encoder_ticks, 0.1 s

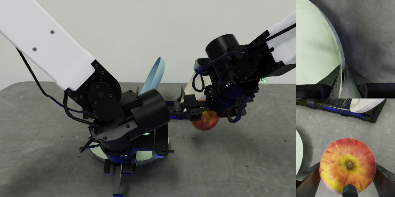R joints 29 81 42 -6 9 9, 345 -144 86, 67 19 -72, 28 -96 0, 67. L joints -65 99 50 -23 -34 29, 230 44 22, 59 0 -80, -80 -2 -59, 8. Camera -227 -31 345, 93 5 -35, 5 -100 0
2382,2965,2523,1978,2154,2153,67,1306,3180,2623,1782,1660,2383,8

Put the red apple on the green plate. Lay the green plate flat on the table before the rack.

2382,2965,2523,1978,2154,2153,56,1293,3163,2633,1744,1656,2367,34
